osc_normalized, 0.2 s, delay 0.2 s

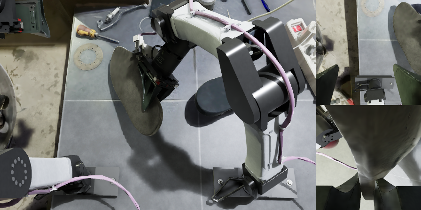R 186 47 111, -57 59 -57, 8 -66 -75, 14. L 274 271 309, 44 0 -90, 1 -100 0, 87. Camera 1 -3 714, 29 4 -96, 1 -100 -4

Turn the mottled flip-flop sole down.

[-0.003, -0.003, -0.004, 0.001, -0.005, 0.002, 1.00, 0.000, 0.000, 0.000, 0.000, 0.000, 0.000, -1.00]
